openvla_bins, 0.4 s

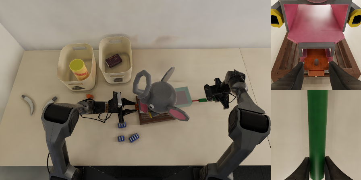R 428 46 919, 8 43 90, -9 -90 43, 18. L -10 88 889, 93 2 38, 15 89 -42, 33. Camera 915, -1 -42 -91

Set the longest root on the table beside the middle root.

128 127 128 129 128 128 6 118 130 127 128 128 128 70
